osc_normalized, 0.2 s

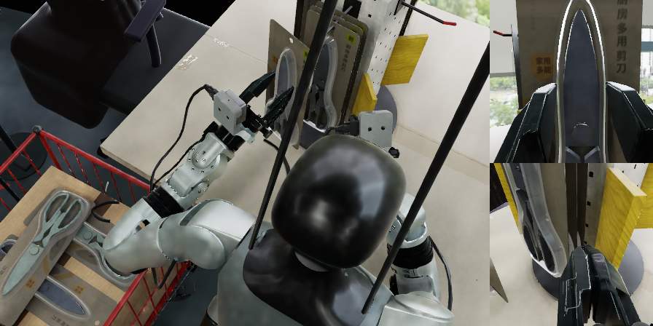R 321 69 167, 78 59 -20, 60 -80 -1, 0. L 268 189 245, 85 -30 44, -32 -95 -1, 37. Camera -213 -34 870, 44 27 -86, 52 -86 0

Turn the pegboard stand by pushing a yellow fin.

[0.049, -0.013, -0.002, 0.000, 0.000, 0.000, 1.00, 0.000, 0.000, 0.000, 0.000, 0.000, 0.000, 1.00]
